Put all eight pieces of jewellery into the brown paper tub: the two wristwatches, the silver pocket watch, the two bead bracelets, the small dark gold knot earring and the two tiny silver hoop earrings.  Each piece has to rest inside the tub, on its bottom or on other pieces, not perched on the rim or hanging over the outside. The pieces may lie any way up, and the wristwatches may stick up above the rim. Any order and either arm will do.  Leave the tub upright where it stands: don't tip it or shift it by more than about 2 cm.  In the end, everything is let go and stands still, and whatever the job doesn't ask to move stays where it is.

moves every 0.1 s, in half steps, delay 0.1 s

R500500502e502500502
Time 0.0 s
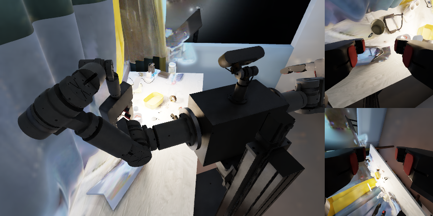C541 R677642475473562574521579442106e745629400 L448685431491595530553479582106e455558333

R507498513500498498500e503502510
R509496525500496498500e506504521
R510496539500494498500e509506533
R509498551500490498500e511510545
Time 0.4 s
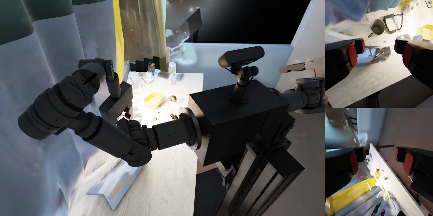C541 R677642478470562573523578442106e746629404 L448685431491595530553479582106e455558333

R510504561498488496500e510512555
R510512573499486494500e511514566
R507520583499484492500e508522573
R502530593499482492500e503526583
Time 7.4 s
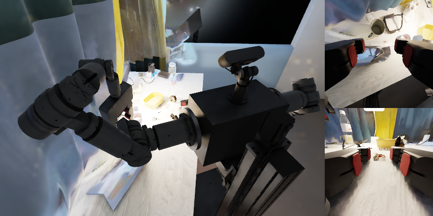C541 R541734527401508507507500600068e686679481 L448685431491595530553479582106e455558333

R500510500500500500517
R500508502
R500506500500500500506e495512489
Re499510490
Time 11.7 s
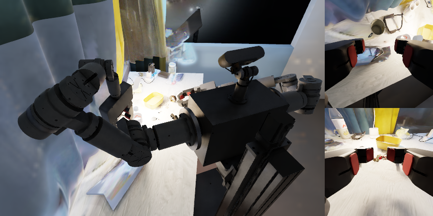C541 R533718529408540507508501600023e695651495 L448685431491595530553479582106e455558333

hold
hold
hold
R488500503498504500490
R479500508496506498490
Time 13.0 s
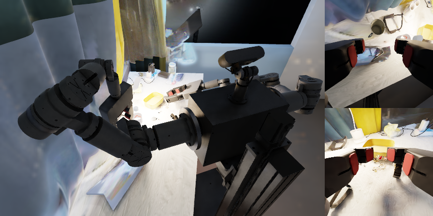C541 R508718539418550527537511592021e666652498 L448685431491595530553479582106e455558333

R407498520486528495491
R417512523486528495491
R416512519488524497491e368502440
R436528519494514499491e400518439
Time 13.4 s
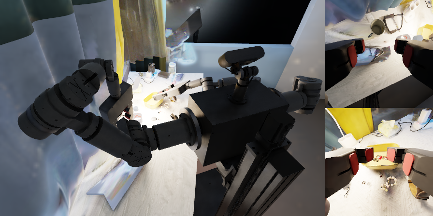C541 R489720545427557538556517581021e639654491 L448685431491595530553479582106e455558333

R453546509
R471540507
R483526506
R490512501
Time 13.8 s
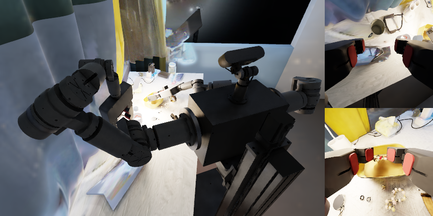C541 R481727548429558541560518578020e625657482 L448685431491595530553479582106e455558333

R496504498e491506489
hold
hold
hold
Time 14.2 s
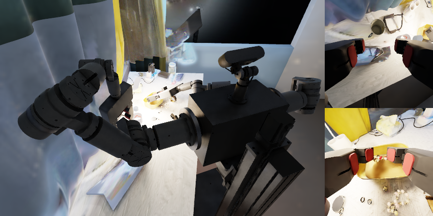C541 R480728548429557540559519579020e623658480 L448685431491595530553479582106e455558333

hold
R500500500498500500540
R500500500500500500540
R500498500500502500540
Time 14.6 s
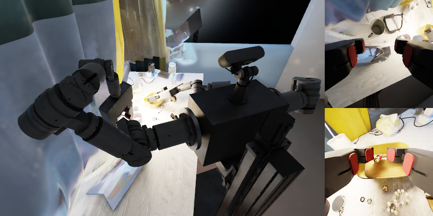C541 R480728548429558540559519578038e623657480 L448685431491595530553479582106e455558333

R500500500500500500504
R500500502500500500518
hold
R504486496
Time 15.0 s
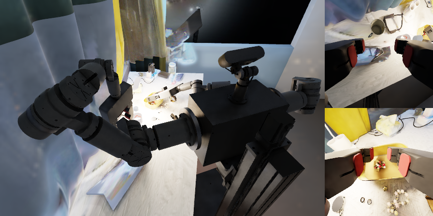C541 R480728548429558540559519578045e624657480 L448685431491595530553479582106e455558333

R509472495500500500513
R523450488
R538430482e547512527
R558444462508500503540e571552518
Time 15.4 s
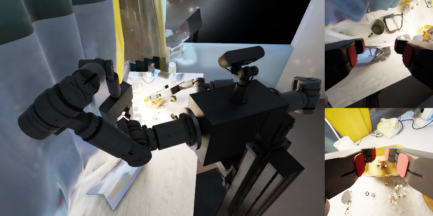C541 R484717544429558540559519578063e631660484 L448685431491595530553479582106e455558333

R575468442512502505540
R584490432515502506533
R584502428517502508512
R582510424517502508500e582604444
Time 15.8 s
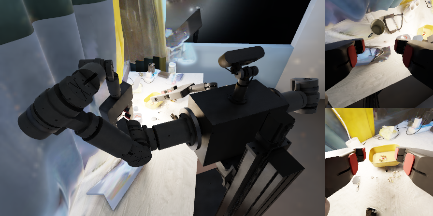C541 R497713532426551545559515580106e646672484 L448685431491595530553479582106e455558333

R582510426519502508500e576596432
R583510418519502508500
R579502420519502508500
R583512418517504506500
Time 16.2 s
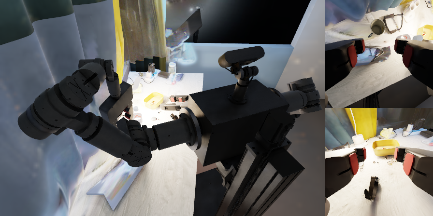C541 R515715515424540552559507581106e663690471 L448685431491595530553479582106e455558333

R583512418519504506500
R574520425514502505500e581538414
R563528434508500505500e574524423
R545524452
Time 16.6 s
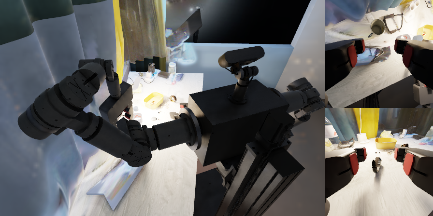C541 R531719498424531557560501580106e678700455 L448685431491595530553479582106e455558333

R529518471
R511508487
R502502498
hold
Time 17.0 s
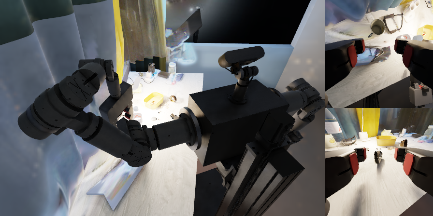C541 R536722493423529557560501580106e685701449 L448685431491595530553479582106e455558333

hold
R492508503
R485518506
R485516506
R483512508
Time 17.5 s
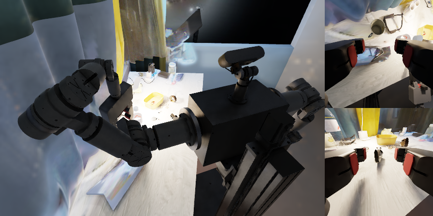C541 R534725494423530557560501580106e684701450 L448685431491595530553479582106e455558333

R481514510
R479516512
R479518512e485504494
R481516512e485504494
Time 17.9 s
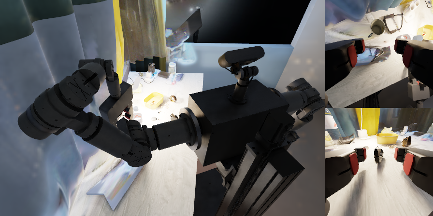C541 R530727496423530557560501580106e681701451 L448685431491595530553479582106e455558333

R483514508
R481510510
R478508514
R483506512
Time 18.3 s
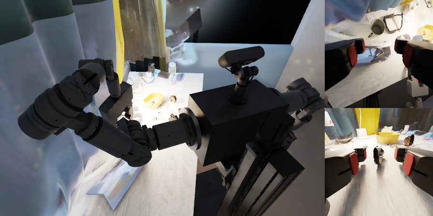C541 R527730498423530557560501580106e678701450 L448685431491595530553479582106e455558333

R491502507502500500460
R496500502502500500460
R500500500500500500460
R500500500500500500460
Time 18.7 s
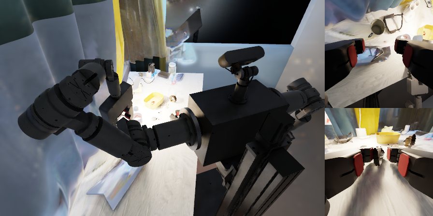C541 R525731500424529557560501580040e677701451 L448685431491595530553479582106e455558333

R500498500500500500486
hold
hold
hold
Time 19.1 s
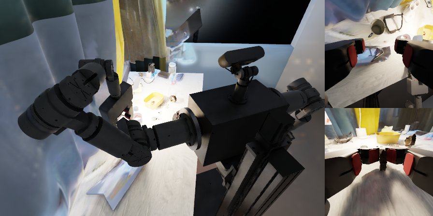C541 R525731500424529557560501580002e677701451 L448685431491595530553479582106e455558333

hold
R500494500
R500488500
R498474500
R498462502
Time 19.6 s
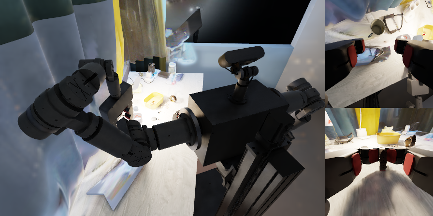C541 R525729499423530557560501580002e676701452 L448685431491595530553479582106e455558333

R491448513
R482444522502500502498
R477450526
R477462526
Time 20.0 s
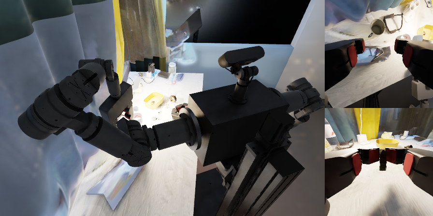C541 R522718503423528557560500580002e673700455 L448685431491595530553479582106e455558333

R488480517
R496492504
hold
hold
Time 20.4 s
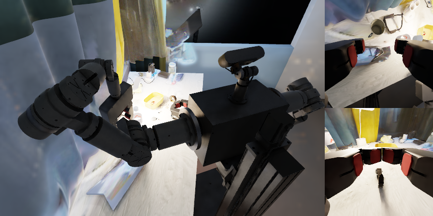C541 R520714506423527558560500580001e670699457 L448685431491595530553479582106e455558333

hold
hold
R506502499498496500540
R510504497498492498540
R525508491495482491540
